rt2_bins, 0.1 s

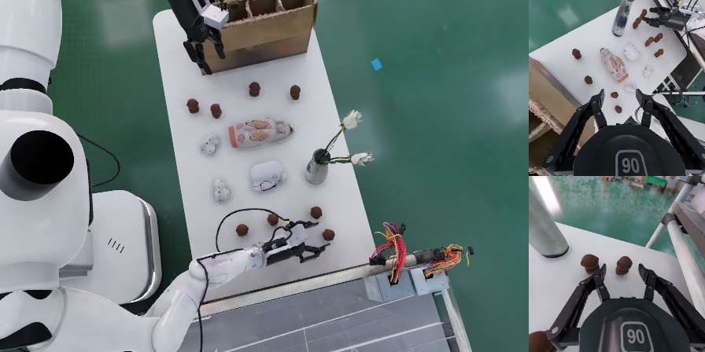R 605 -116 60, 86 16 -48, 27 -95 16, 72. L 355 401 287, 26 -47 -84, -58 -77 25, 69. Camera 404 -215 1333, 4 24 -97, 99 -15 0

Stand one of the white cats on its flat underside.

0 119 132 132 133 132 133 68 128 128 128 128 128 128 74
